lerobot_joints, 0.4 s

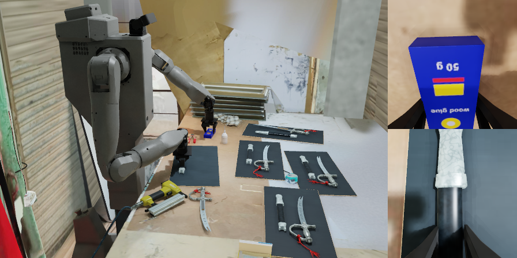R joints -3 -15 54 104 40 -44 63, 274 169 23, -5 50 -87, 99 10 0, 26. L joints 14 81 -53 -84 -15 -4 50, 395 632 22, 2 6 -100, -98 17 -1, 51. Camera 540 -1752 914, -10 93 -34, 99 11 0
{"right_j1.pos": -2.5, "right_j2.pos": -15.2, "right_j3.pos": 54.4, "right_j4.pos": 104.3, "right_j5.pos": 40.4, "right_j6.pos": -43.7, "right_j7.pos": 62.8, "right_grip.pos": 29, "left_j1.pos": 14.5, "left_j2.pos": 80.6, "left_j3.pos": -52.6, "left_j4.pos": -83.9, "left_j5.pos": -15.2, "left_j6.pos": -3.8, "left_j7.pos": 49.9, "left_grip.pos": 57}

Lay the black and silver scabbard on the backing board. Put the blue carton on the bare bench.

{"right_j1.pos": -1.0, "right_j2.pos": -16.0, "right_j3.pos": 50.9, "right_j4.pos": 109.5, "right_j5.pos": 44.6, "right_j6.pos": -44.3, "right_j7.pos": 68.9, "right_grip.pos": 58, "left_j1.pos": 14.5, "left_j2.pos": 82.2, "left_j3.pos": -52.7, "left_j4.pos": -85.7, "left_j5.pos": -13.8, "left_j6.pos": -3.1, "left_j7.pos": 50.7, "left_grip.pos": 87}
